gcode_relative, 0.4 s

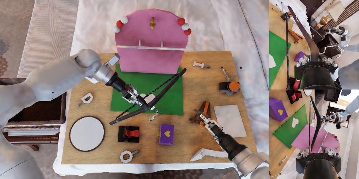R 408 -164 382, 74 61 -29, -1 44 90, 44. L 434 35 320, -36 -81 -46, -70 -9 71, 37. Camera 167 26 1077, 40 8 -91, 14 -99 -2

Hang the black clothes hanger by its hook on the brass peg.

T1 G91 G1 X-18.2 Y33.2 Z-7.5 A0.3 B-6.8 C6.5 S44.0
T2 G91 G1 X-22.7 Y-3.1 Z21.7 A-6.0 B6.6 C3.2 S24.4
